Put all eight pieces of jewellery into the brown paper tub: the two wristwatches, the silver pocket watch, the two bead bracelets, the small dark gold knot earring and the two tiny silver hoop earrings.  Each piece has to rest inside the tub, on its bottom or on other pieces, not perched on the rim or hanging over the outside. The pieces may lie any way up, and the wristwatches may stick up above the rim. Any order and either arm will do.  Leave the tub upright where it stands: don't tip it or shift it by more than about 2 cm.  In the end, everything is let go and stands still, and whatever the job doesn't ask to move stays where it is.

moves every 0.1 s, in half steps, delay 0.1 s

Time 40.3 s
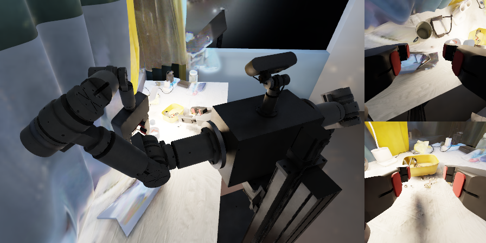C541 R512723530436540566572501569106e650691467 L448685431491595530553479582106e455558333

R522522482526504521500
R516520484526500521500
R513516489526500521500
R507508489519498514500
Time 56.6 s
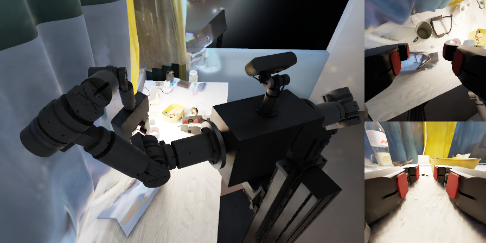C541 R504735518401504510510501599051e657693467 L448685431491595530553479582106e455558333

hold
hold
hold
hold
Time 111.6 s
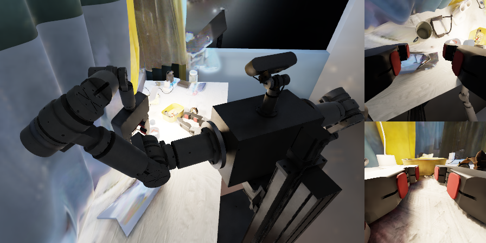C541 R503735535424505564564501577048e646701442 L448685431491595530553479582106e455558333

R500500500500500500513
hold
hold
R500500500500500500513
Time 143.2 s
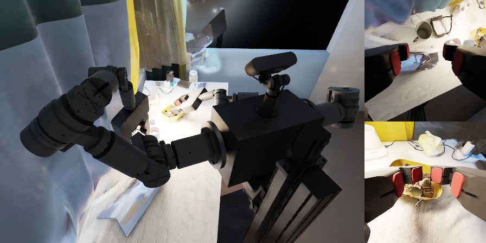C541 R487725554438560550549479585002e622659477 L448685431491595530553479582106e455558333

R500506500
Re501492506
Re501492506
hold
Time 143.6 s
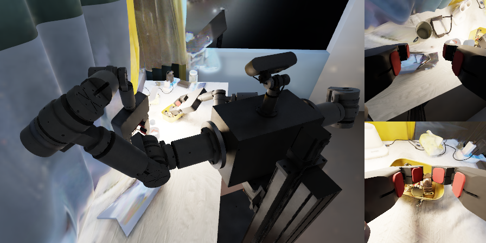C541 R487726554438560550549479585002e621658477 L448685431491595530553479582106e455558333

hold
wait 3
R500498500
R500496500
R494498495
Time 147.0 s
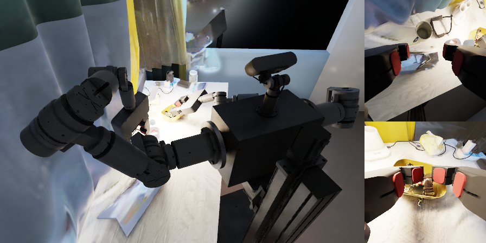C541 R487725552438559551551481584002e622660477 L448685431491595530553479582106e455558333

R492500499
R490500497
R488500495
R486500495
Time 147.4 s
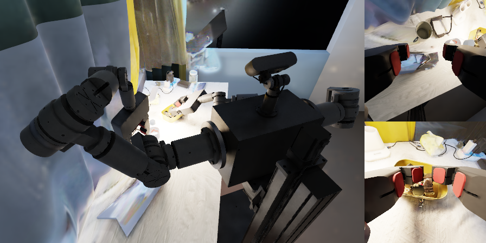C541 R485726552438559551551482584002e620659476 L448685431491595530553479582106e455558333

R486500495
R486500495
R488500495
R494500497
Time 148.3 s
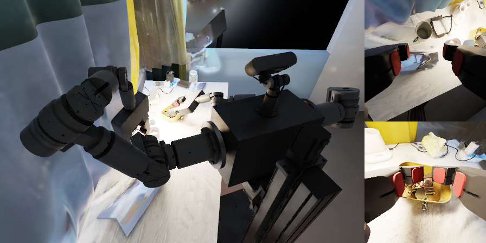C541 R483726551438559551551482584002e618658474 L448685431491595530553479582106e455558333

R507482493498498502498
R512486485497496506498
R509498487497498506498
R509508495
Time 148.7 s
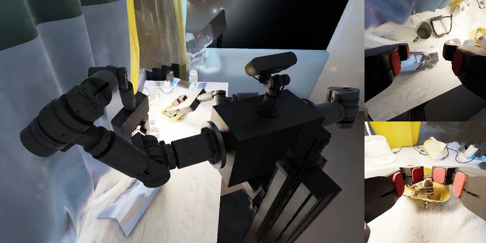C541 R484722548435558549550484585002e622659477 L448685431491595530553479582106e455558333

R504506496
hold
hold
hold
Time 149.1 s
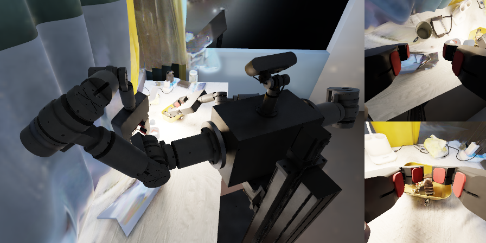C541 R484723547435558549550485585002e623661478 L448685431491595530553479582106e455558333

hold
R500502500
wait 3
R500510500
R500512500
R500508500
hold
R500502500
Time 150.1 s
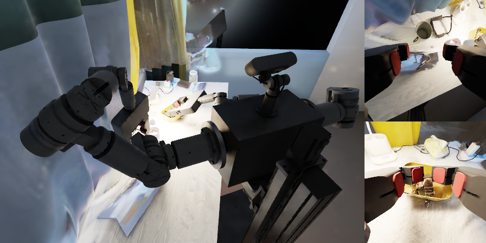C541 R484724547435558549550485585002e623661478 L448685431491595530553479582106e455558333

R498502502
R496502504
R496502502
R498500502
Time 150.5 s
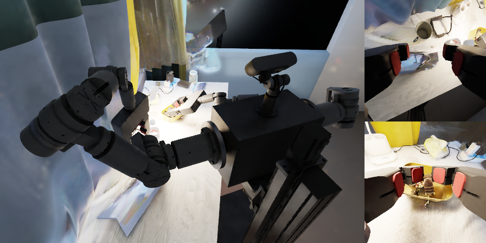C541 R483724548435558549550485585002e622661477 L448685431491595530553479582106e455558333

R498500502
R496502502
R496502502
R496500504
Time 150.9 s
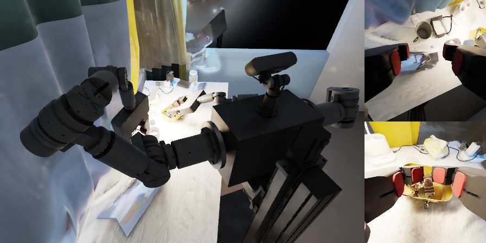C541 R483724549435558549550485585002e622660477 L448685431491595530553479582106e455558333

R496500502
R496502502
R496502502
R496502502
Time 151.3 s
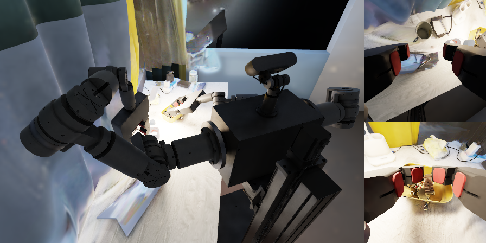C541 R482724549435558549551485585002e620660476 L448685431491595530553479582106e455558333

R498502500
hold
R500502500
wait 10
R504490502
R505480507502500500498
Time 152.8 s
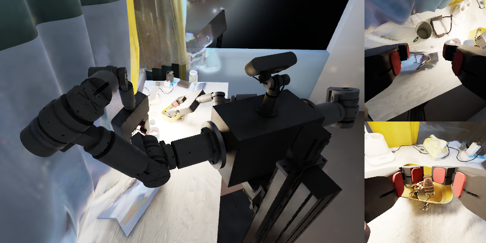C541 R482724550435558549550485585002e621660476 L448685431491595530553479582106e455558333

R514484516510496501498
R524496525516494502498
R522508524514496501498
R513514513508498501498
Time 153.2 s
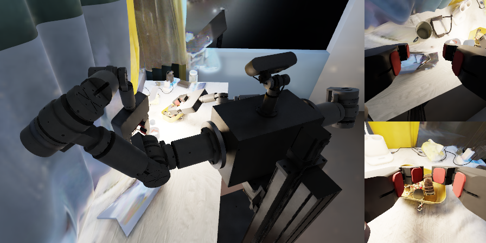C541 R485723553433554551549480585002e625662479 L448685431491595530553479582106e455558333

R505508507
hold
hold
hold
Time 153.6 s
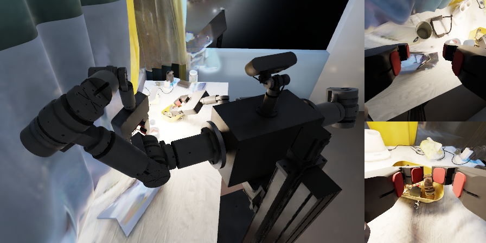C541 R486724554433553552548478585002e627665479 L448685431491595530553479582106e455558333

hold
R500498500500500500540
R500498500500500500540
R500500500500500500528
hold
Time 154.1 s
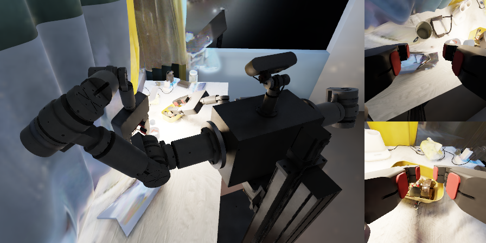C541 R486724554432552552548478585047e628665479 L448685431491595530553479582106e455558333

R504486496
R509474495500500500516
R522450484
R535430474498500500508
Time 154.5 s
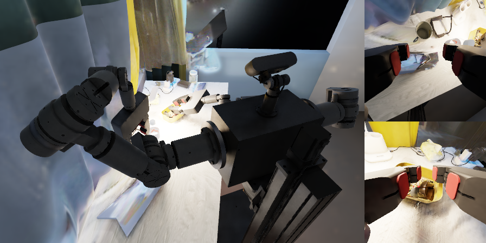C541 R487721552432553552548478585040e630664481 L448685431491595530553479582106e455558333

R551422471486500503540
R556416462475496509540e557500532
R557438472473498509540e550510519
R549466475473500507521
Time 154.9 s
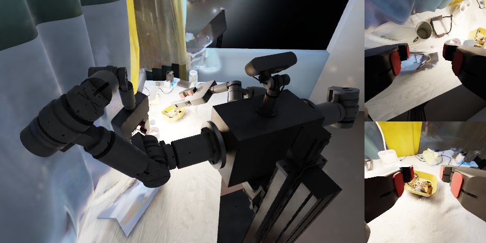C541 R497703545429555544547490588096e640662488 L448685431491595530553479582106e455558333

R532498481481500504505
R519520488492500501500
R509510495
R502504496
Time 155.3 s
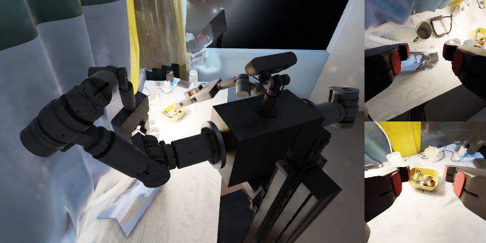C541 R503703542428558538547501588106e646664490 L448685431491595530553479582106e455558333

hold
hold
hold
hold
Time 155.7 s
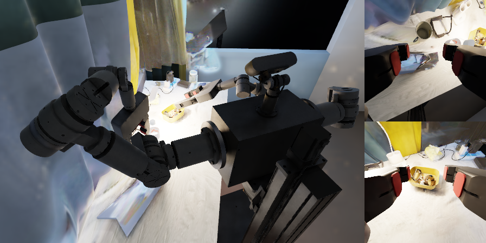C541 R503703542428558538547501588106e646664490 L448685431491595530553479582106e455558333

hold
hold
hold
hold
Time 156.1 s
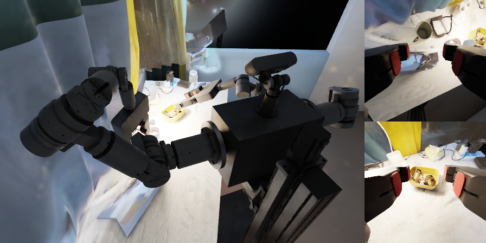C541 R503703542428558538547501588106e646664490 L448685431491595530553479582106e455558333

hold
hold
hold
hold
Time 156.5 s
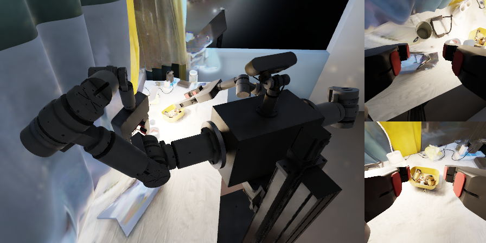C541 R503703542428558538547501588106e646664490 L448685431491595530553479582106e455558333

done
